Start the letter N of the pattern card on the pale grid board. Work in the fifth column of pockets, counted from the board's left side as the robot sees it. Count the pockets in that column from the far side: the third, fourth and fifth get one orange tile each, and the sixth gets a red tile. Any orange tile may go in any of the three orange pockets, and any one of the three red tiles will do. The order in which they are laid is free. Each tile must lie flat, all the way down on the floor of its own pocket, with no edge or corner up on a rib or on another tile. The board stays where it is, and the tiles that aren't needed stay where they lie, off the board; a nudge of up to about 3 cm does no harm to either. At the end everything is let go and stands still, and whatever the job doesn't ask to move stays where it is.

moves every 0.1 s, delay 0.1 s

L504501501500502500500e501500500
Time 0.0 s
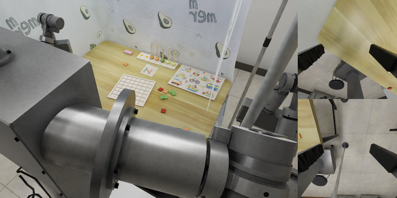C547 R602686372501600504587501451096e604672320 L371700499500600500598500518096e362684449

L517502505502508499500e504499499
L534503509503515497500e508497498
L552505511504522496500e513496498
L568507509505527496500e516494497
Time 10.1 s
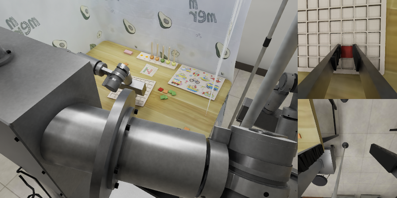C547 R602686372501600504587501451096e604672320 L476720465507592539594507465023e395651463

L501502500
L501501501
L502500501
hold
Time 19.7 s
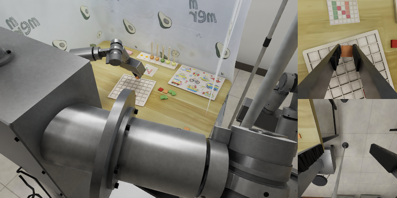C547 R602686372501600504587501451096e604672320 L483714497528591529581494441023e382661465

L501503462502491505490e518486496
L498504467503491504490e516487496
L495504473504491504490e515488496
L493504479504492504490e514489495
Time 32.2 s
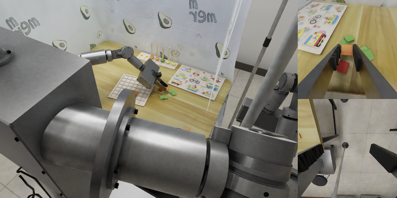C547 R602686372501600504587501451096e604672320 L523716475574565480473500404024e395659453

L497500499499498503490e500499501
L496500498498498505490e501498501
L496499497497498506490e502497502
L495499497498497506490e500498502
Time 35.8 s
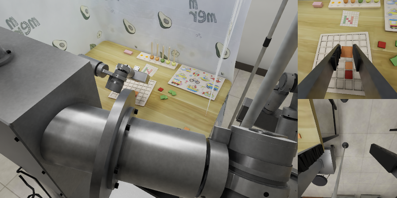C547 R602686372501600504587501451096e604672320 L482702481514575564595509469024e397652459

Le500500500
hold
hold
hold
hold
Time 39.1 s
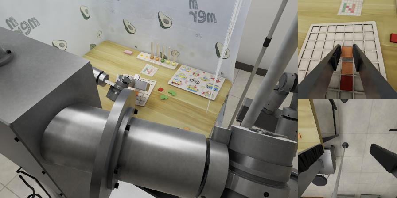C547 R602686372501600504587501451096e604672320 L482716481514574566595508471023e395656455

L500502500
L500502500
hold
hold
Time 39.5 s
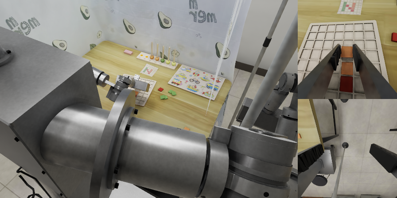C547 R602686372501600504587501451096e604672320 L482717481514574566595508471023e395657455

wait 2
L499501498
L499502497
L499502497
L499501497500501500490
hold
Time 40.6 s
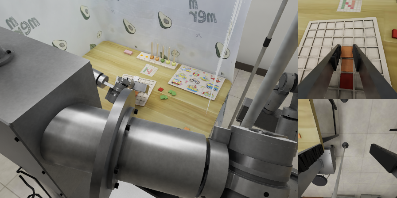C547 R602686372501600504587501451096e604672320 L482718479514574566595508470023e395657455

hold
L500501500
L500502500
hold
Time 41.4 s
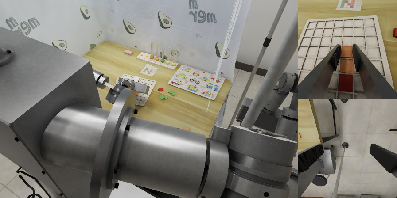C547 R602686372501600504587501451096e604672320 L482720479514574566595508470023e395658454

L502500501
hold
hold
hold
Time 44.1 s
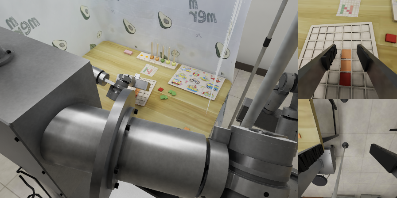C547 R602686372501600504587501451096e604672320 L484715479515575565594508468042e396657454

L528500468495515497500e498515482
L533499461495517496500e497518476
L535496458496519496500e497520470
L534494459497520496500e495521466
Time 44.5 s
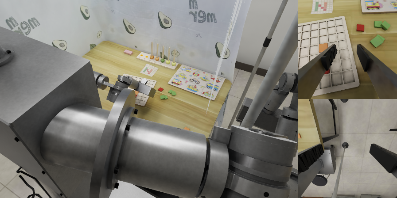C547 R602686372501600504587501451096e604672320 L498713465533577554584502446042e395663446

L531494461498520495500e493521464
L526494466499518495500e491521462
L520495473501516495500e491519461
L515497478502515496500e490517462
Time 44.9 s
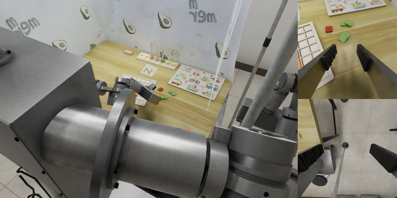C547 R602686372501600504587501451096e604672320 L511710450553574541564496423042e392671430

L509500484503512497500e490514464
L505502489504509497500e491511468
L502505492504508498500e492509473
L500505495503505499500e494505480
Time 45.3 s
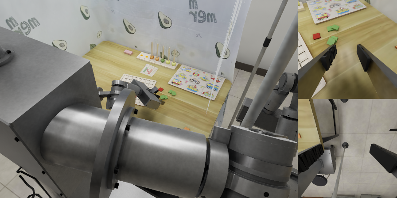C547 R602686372501600504587501451096e604672320 L515709444563569535549498413042e389677416

L499504497501502500500e497502488
L500502498e500500495
hold
hold
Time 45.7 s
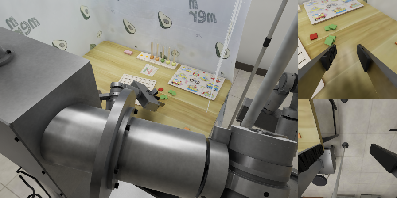C547 R602686372501600504587501451096e604672320 L515711443565568534546500411042e387678411

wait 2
L502499498500501500500e501500501
L508497491500504499500e502498503
L515495482500508498500e505496506
L520494473500511498500e507494509
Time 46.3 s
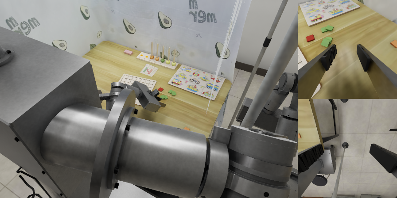C547 R602686372501600504587501451096e604672320 L517710440567568530542499409042e388677412

L524493466500513498500e510492511
L527493460500515497500e512490512
L526494456500517497500e513488514
L523496454500517498500e514487516
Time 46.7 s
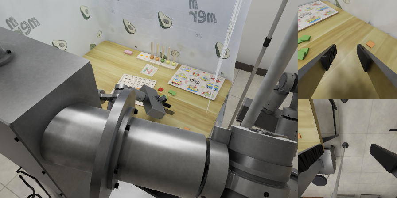C547 R602686372501600504587501451096e604672320 L528707424575565515522497402042e392674417

L521498453500517498500e515485516
L517501455500518498500e515484516
L513504460501517499500e515483517
L510507466501515499500e515481517
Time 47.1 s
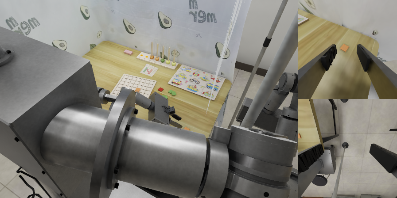C547 R602686372501600504587501451096e604672320 L537707403578563493495496400042e398667424

L508509473500514499500e514481516
L505511481500512500500e514480515
L505511490501509500500e513480515
L505511499501507499500e512480514
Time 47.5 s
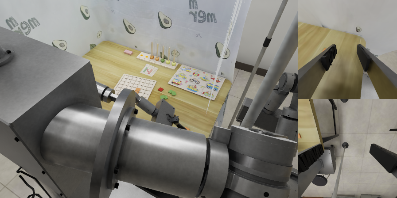C547 R602686372501600504587501451096e604672320 L540711391575562478475496403042e404659431

L505510506501505499500e511481513
L506509513501503499500e510482512
L507507518e509483510
L507505522501500499500e508484509
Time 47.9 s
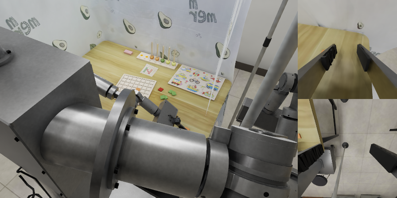C547 R602686372501600504587501451096e604672320 L542716394574561473468497405042e409651436

L507502523502500498500e506486509
L507500522502499498500e505488507
L506500519501499498500e504491505
L504499515e503493504
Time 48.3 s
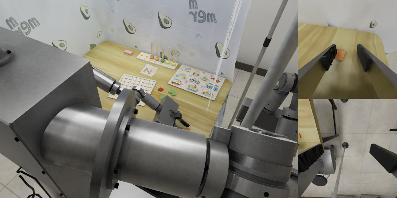C547 R602686372501600504587501451096e604672320 L545717403576559474469499405042e411646439

L502499509e502496503
L501500503e500499501
hold
hold
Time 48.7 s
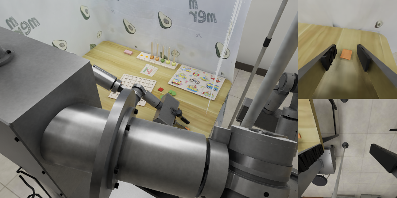C547 R602686372501600504587501451096e604672320 L546716406577559475469500405042e412644440

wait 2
L500503501500499500494
L500506501500498500494
L499508500
L499508500
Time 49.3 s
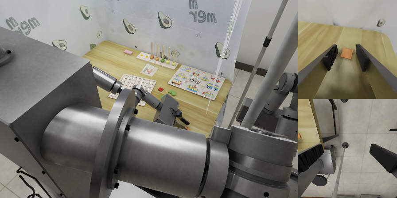C547 R602686372501600504587501451096e604672320 L546718407577559476470500404038e412646439

L500506500
L500505500
L500504500
L500503500
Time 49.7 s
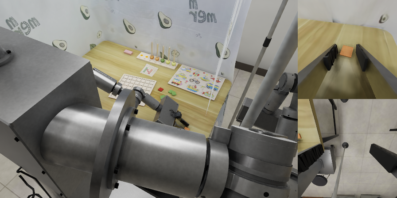C547 R602686372501600504587501451096e604672320 L546721407577559476471500404038e412646437

hold
hold
L500500499500500500493
L500500500500500500493
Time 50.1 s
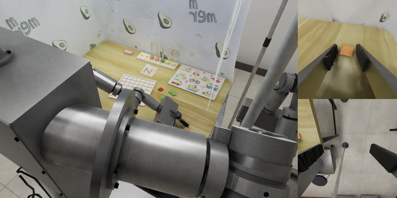C547 R602686372501600504587501451096e604672320 L546721407577559476471500404036e412646436

L500500500500499500486
L500500500500499500486
L499501499500500500486
L500500500500500500493
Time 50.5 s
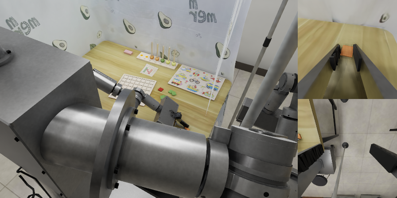C547 R602686372501600504587501451096e604672320 L546721406577559477471500404025e412646436

L500500501500500500493
L500498500500500500493
L500496500
L500491501
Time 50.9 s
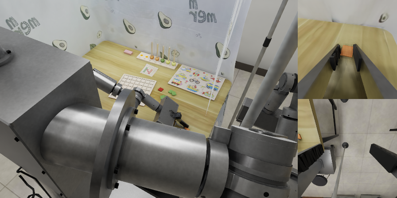C547 R602686372501600504587501451096e604672320 L545721406577559476471500404025e412646437

L500487501
L501490501
L501490501
L500487500
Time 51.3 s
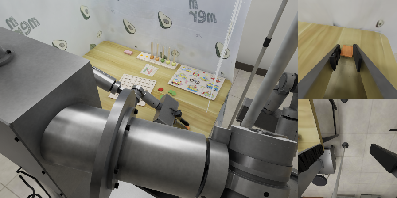C547 R602686372501600504587501451096e604672320 L545716406577559476471500404025e411646440

L500486501
L501487501
L501488501
L501493501
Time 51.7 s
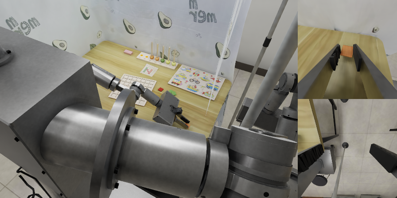C547 R602686372501600504587501451096e604672320 L545711406577559476470500404025e410646443

L501497501
hold
hold
L501499502e499502500
L501499505500497501490e499503499
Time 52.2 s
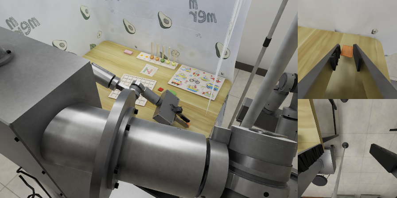C547 R602686372501600504587501451096e604672320 L545710406577559476471500404025e410645443

L501499510500494502490e499504497
L502499515500493503490e498505496
L501499520500490504490e499506494
L500498526500487504490e498507494
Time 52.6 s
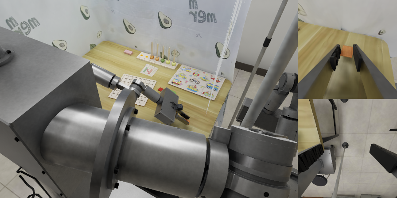C547 R602686372501600504587501451096e604672320 L546710412577562484480499402025e410647442

L499499532500485505490e498508492
L496501539500481505490e498508490
L492502545500478505490e497509490
L487503550499476505490e497510489
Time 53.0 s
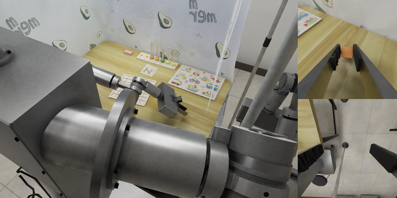C547 R602686372501600504587501451096e604672320 L544710428573568504506499400025e409650438

L481504553499474505490e496511489
L474505556500472505490e496511488
L467506557500471504490e496511488
L461508555501470503490e495511488
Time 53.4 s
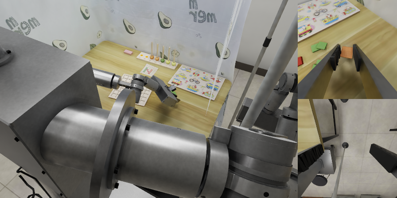C547 R602686372501600504587501451096e604672320 L534711452561573532546501411025e408654433

L455509552502469503490e496510487
L451508546502470503490e496510487
L448508540502471502490e496510487
L448507534503473502490e495509488
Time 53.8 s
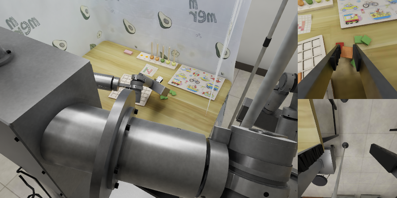C547 R602686372501600504587501451096e604672320 L514714474537574557581505441025e406659428

L450507527504475502490e496508489
L454505521504478501490e496507490
L459504516503482501490e496507491
L466504511503485501490e497505493
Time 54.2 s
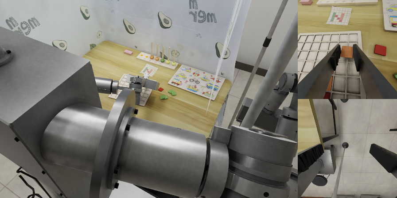C547 R602686372501600504587501451096e604672320 L493716485512570570596510474025e404662424

L475502506503489500490e498503495
L486501504502494500490e498503497
L494502502e500500498
hold
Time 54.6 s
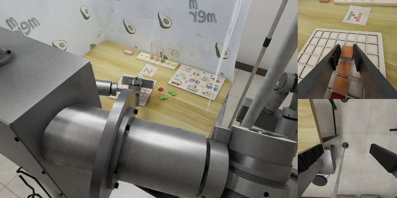C547 R602686372501600504587501451096e604672320 L485717488502568573599511487025e403663422

hold
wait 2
L499502499496501501490
L499503498493503502490
L499502498494503502490
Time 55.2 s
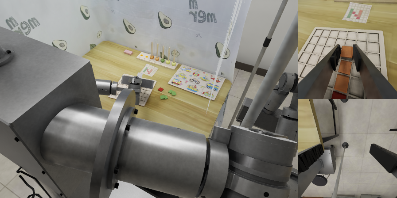C547 R602686372501600504587501451096e604672320 L484717487502571570598511485025e403663423

L499502499494503501490
L500502500496502501490e497500513
L499502500e498499512
L499500502
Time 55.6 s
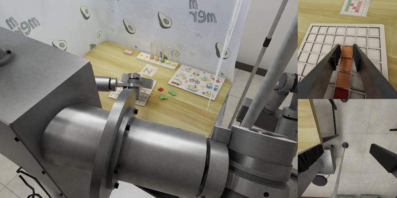C547 R602686372501600504587501451096e604672320 L484719486503576565597512481025e402664426

L499502500
L499502499
L500502500
L501503501e500498508
